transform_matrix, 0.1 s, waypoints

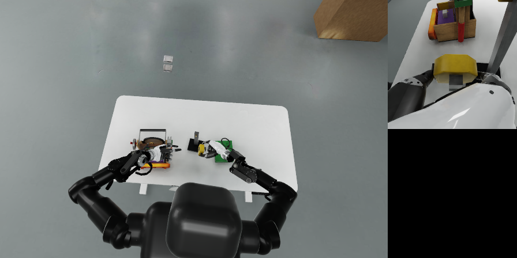R 410 -42 103, -8 85 -52, 99 0 -14, 55, tips -18 108 204, -17 184 218, -32 110 174, -53 115 167, -72 125 156. L 379 85 223, 33 -94 -7, 47 23 -85, 77, tips 29 97 189, 29 205 194, 39 126 148, 60 131 142, 82 134 135. Camera 37 5 1247, 41 0 -91, 4 -100 1
right matrix: 0.117 0.990 -0.077 0.410 0.527 0.004 0.850 -0.042 0.842 -0.140 -0.521 0.103; gripper: 0.055; thumb: -0.018 0.108 0.204; index: -0.017 0.184 0.218; middle: -0.032 0.110 0.174; ring: -0.053 0.115 0.167; little: -0.072 0.125 0.156
left matrix: -0.816 0.473 0.333 0.379 -0.252 0.228 -0.941 0.085 -0.521 -0.851 -0.067 0.223; gripper: 0.077; thumb: 0.029 0.097 0.189; index: 0.029 0.205 0.194; middle: 0.039 0.126 0.148; ring: 0.060 0.131 0.142; little: 0.082 0.134 0.135

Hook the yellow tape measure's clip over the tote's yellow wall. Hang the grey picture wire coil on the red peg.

right matrix: 0.120 0.990 -0.073 0.410 0.532 -0.002 0.847 -0.041 0.838 -0.140 -0.527 0.102; gripper: 0.011
left matrix: -0.845 0.467 0.260 0.398 -0.124 0.303 -0.945 0.024 -0.520 -0.831 -0.198 0.168; gripper: 0.081; thumb: 0.029 0.098 0.189; index: 0.029 0.204 0.194
